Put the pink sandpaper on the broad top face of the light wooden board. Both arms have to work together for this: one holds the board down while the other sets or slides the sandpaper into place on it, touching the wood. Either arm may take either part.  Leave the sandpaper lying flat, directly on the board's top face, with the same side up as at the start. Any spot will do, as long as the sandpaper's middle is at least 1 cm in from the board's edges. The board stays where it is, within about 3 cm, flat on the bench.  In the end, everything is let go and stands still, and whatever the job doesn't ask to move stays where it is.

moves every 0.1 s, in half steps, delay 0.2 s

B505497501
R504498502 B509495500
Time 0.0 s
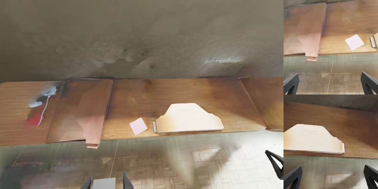C559 R627600260504560580599485506089e628570108 L482606245487565575599513505089e501570096 E500558

R504498502 L496500500 B513493500
B516491500
B517490500
B518489500
B518489500
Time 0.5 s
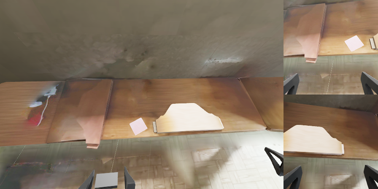C559 R628600263505560580599485506089e629570111 L483606247487565575599513505089e502570099 E500558

B518489500
B518489500
B518489500
B517489500
B517489500
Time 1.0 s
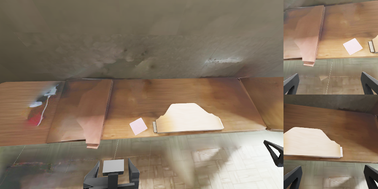C559 R631600269505560580599485506089e632570117 L486606253487565575599513505089e505570104 E500558

B517489500
B518489500
B518489500
B518489500
B518489500
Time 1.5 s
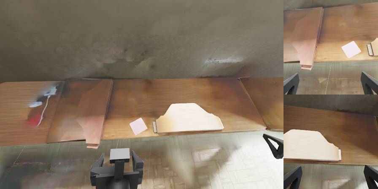C559 R634600275505560580599485506089e635570122 L488606259487565575599513505089e508570110 E500558

B518489500
B518489500
B518489500
B517489500
B517489500
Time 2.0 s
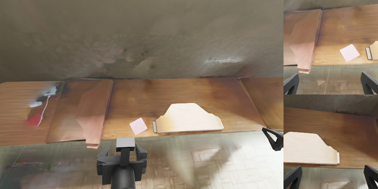C559 R637600281504560580599485506089e637570128 L491606265487565575599513505089e511570116 E500558

B517489500
B517490500
B518490500
B518490500
B518489500
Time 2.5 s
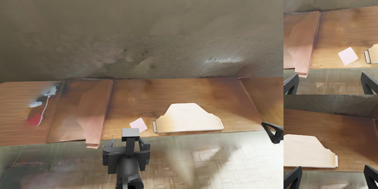C559 R639600286504560580599485506089e640570134 L494606270487565575599513505089e513570121 E500558

B518489500
B518489500
B518489500
B518489500
B517489500
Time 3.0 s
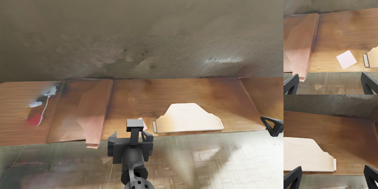C559 R642600292504560580599485506089e643570140 L496606276487565575599513505089e516570127 E500558

B517489500
B517489500
B518489500
B518489500
B518489500
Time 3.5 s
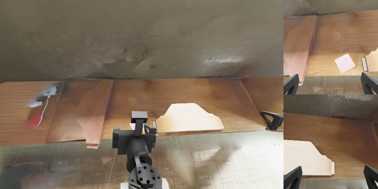C559 R645600298504560580599485506089e645570145 L499606282487565575599513505089e519570133 E500558

B518489500
B518489500
B518489500
B518489500
B517489500
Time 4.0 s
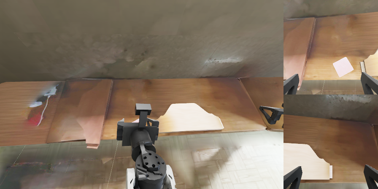C559 R647600303504560580599485506089e648570151 L502606288487565575599513505089e521570139 E500558

B517489500
B517489500
B518490500
B518490500
B518490500
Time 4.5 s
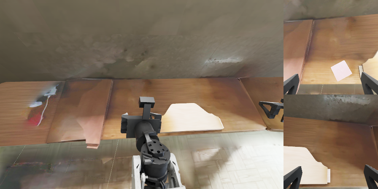C559 R650600309504560580599485506089e651570157 L505606293487565575599513505089e524570144 E500558

B518489500
B517489500
B517489500
B517489500
B518489500
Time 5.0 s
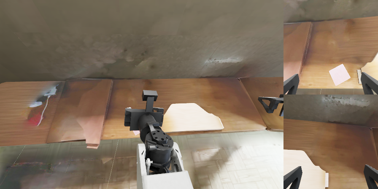C559 R653600315504560580599485506089e653570163 L507606299487565575599513505089e527570150 E500558

B518489500
B518489500
B513492500
B509494500
B505496500
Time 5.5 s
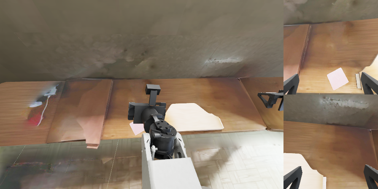C559 R655600321504560580599485506089e656570168 L510606305487565575599513505089e529570156 E500558

hold
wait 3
R500514500e500514500 L500516498e500514498
R500528500e500528500 L500530498e500528498
R500540500e500540500 L500542500e500540500
R500546500e500546500 L500546500e500546500
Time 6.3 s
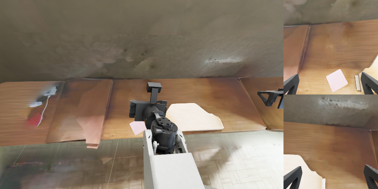C559 R656601322504560580599485506089e657571170 L511606306487565575599513505089e530571158 E500558

R500546500e500546500 L500546500e500546500
R500546500e500546500 L500548498e500546498
R500546500e500546500 L500546500e500546500
R500546500e500546500 L500548500e500546500
R500548500e500548500 L500548500e500548500
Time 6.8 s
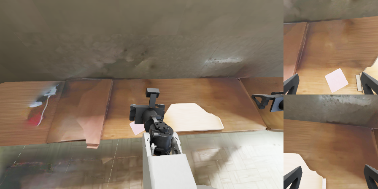C559 R656609322504560580599485506089e657580170 L511615306487565575599513505089e530579158 E500558

R500548500e500548500 L500548498e500548498
R500548500e500546500 L500548498e500546498
R500546500e500546500 L500548500e500546500
R500546500e500546500 L500546500e500546500
R500546500e500546500 L500546500e500546500
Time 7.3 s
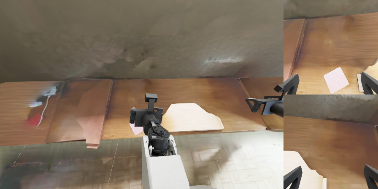C559 R656618322504560580599485506089e657588170 L511624306487565575599513505089e530588158 E500558

R500546500e500546500 L500548498e500546500
R500546500e500546500 L500548500e500546500
R500546500e500548500 L500548500e500548500
R500546500e500548500 L500546500e500548500
R500546500e500546500 L500548498e500546500
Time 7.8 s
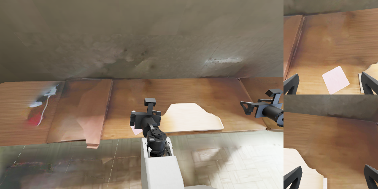C559 R656626322504560580599485506089e657597170 L511632306487565575599513505089e530597158 E500558

R500546500e500546500 L500548500e500546500
R500546500e500546500 L500548500e500546500
R500548500e500546500 L500546500e500546500
R500548500e500546500 L500548498e500546498
R502546500e500546500 L500548498e500546498
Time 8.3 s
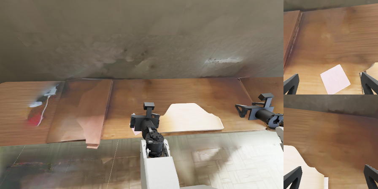C559 R656635322504560580599485506089e657606170 L511641306487565575599513505089e530606158 E500558

R502546500e500548500 L500548500e500548500
R500546500e500548500 L500546500e500548500
R500546500e500546500 L500546500e500546500
R500546500e500546500 L500546500e500546500
R500546500e500546500 L500548500e500546500
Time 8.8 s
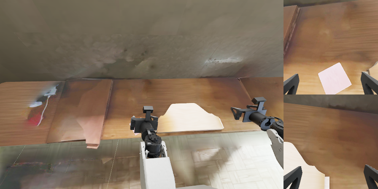C559 R656644322504560580599485506089e657615170 L511650306487565575599513505089e530614158 E500558

R500548500e500546500 L500548500e500546500
R500548500e500546500 L500546500e500546500
R502546500e500546500 L500546500e500546500
R500546500e500546500 L500548498e500546498
R500546500e500546500 L500548498e500548498
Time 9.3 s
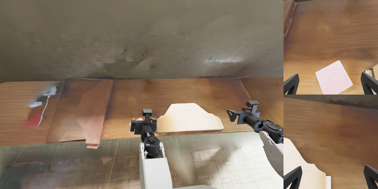C559 R656653322504560580599485506089e657623170 L511659306487565575599513505089e530623158 E500558

R500534500e500536500 L500536500e500536500
R502524500e502522500 L500522500e500524500
R500512500e500514500 L500512500e500514500
R500508500e500512500 L500510500e500512500
R500508500e500514500 L500510500e500514500
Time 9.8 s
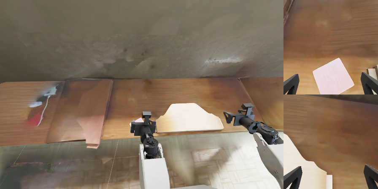C559 R656660322504560580599485506089e657630170 L511665306487565575599513505089e530629158 E500558

R500510500e500516500 L500512498e500516500
R500510500e500514500 L500512500e500514500
R500510500e500512500 L500510500e500512500
R500508500e502510500 L500510500e500512500
R500508500e500512500 L502508500e500512500
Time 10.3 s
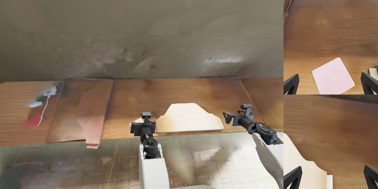C559 R656661322504560580599485506089e657631170 L510667306487565575599513505089e530631158 E500558

R502510500e500512500 L502510500e500512500
R500510500e500512500 L500510500e500512500
R500508500e500512500 L500510500e500512500
R500508500e500514500 L502510500e500514500
R500510500e500514500 L500512500e500514498
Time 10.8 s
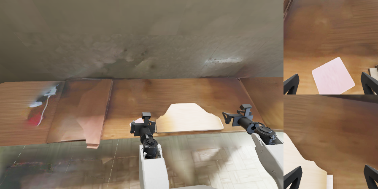C559 R656662322504560580599485506089e657632170 L510668306487565575599513505089e530632158 E500558

R500512500e500510500 L502510498e500510498
R500510500e502512500 L502508498e500512498
R500506500e502510500 L502506500e500510500
R502506500e500508500 L500508500e500508500
R500506500e500504500 Le500504500
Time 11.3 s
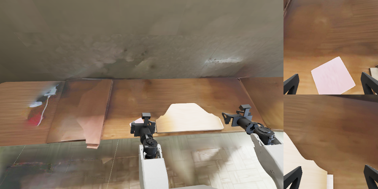C559 R656663322504560580599485506089e657633170 L510669306487565575599513505089e530633158 E500558

Re500502500 Le500502500
Re500502500 Le500502500
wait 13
L500506500496506502460
L500508500492510503460
L494516502483522511460
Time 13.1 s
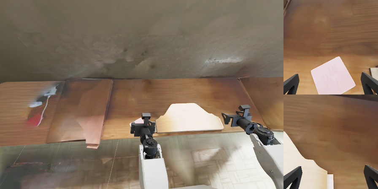C559 R656664322504560580599485506089e657634170 L511670306488565575599513505082e529634158 E500558

L490518503477530514460
L482520505471536518461
L471520506470536520476
L471520506468540522500e369456558
L475520506468542522500e371448566
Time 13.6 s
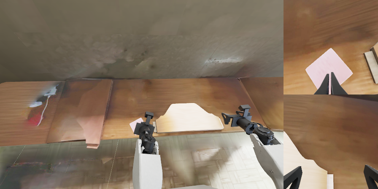C559 R656664322504560580599485506089e657634170 L513674305499577564596519480002e513630162 E500558

L471522506466542522500e376438575
L467522506466542522500e383432583
L461518509466542524500e397428592
L459512513466542524500e415426596
L461512515466542522500e432430599
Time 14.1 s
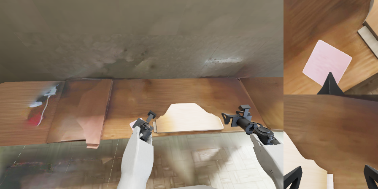C559 R656664322504560580599485506089e657634170 L513680304506591542581520444000e489620176 E500558

L467514514466544522500e448432600
L471516512464546521500e464436602
L469516512464546523500e478442601
L469510514470536520500e490454583
L473504516479528514500e497466566
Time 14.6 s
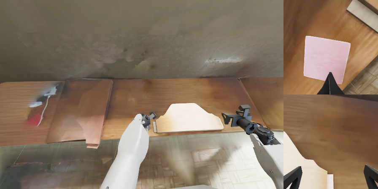C559 R656664322504560580599485506089e657634170 L511685304503598518557513419000e478608192 E500558

L477498518489514509500e499482538
L485494515
L494500506
L498508498
L498510496
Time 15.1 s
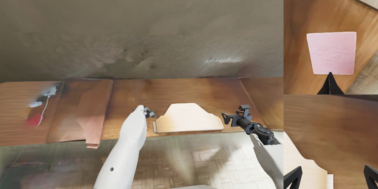C559 R656664322504560580599485506089e657634170 L507684307497600507543507410000e477602203 E500558

L498508496
L496508496
L496508496
L498508496
L498508496
L498508496
L498508496
L498508496
L495512508
L491516519
L484524547
L482526573
L484528579
L491528569
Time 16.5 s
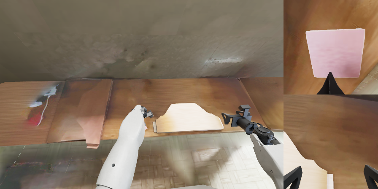C559 R656664322504560580599485506089e657634170 L504690309497600504544505410000e480603206 E500558

L499530540
L505530516
L508522505
L502520500
L502518500
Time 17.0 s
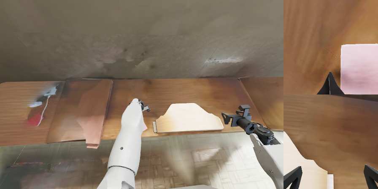C559 R656664322504560580599485506089e657634170 L501695321497600506544507410000e490603217 E500558

L504516500
L508512495
L509508491
L512506477
L517504465
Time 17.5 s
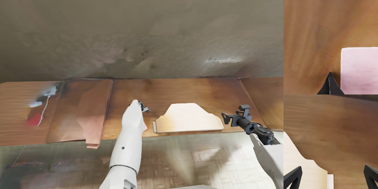C559 R656664322504560580599485506089e657634170 L501698320496600506544507410000e491604216 E500558

L516506451
L510508445
L512506445
L514506447e482520450
L511506459e489518461
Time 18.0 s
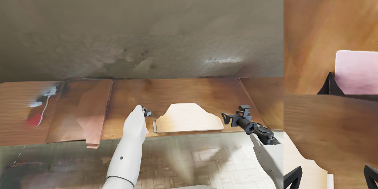C559 R656664322504560580599485506089e657634170 L506698312497600507543507410000e487606209 E500558

L508510469
L503502488
L498494502
L498462502
L500432496
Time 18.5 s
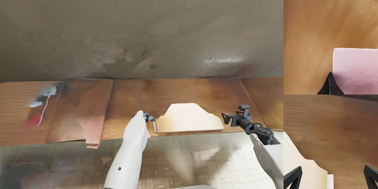C559 R656664322504560580599485506089e657634170 L508698305497600506544507410000e484608202 E500558

L503436482516520503500
L504458470528540506500
L508486444529550508500e445494412
L514510421523548510500e449494408
L511512437518534507500
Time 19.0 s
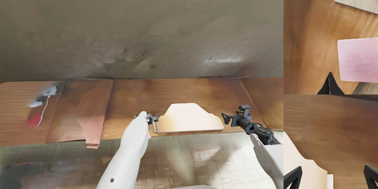C559 R656664322505560580599485506089e657634170 L510685304497598520527520406000e475604196 E500558

L509504457510524503500
L499496490506510502500
L497490508504504502500
L500496506
L500496506
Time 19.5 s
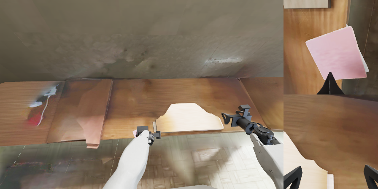C559 R656664322504560580599485506089e657634170 L512688292498595530505530405000e468602183 E500558

L500498506
L500498504
L500498504
L500498504
L500498504
L500498504
L500500504
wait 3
L497502492508504499540
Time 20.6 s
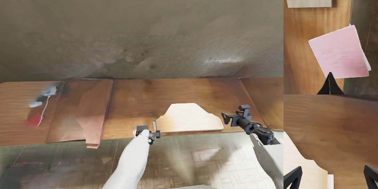C559 R656664322504560580599485506089e657634170 L512687293498595530505531405000e467602182 E500558

L493502481514508499540
L483506455522514498540
L484516447514514499534
L481522432518516499521
L487514455516512497509
L488506449522518498500
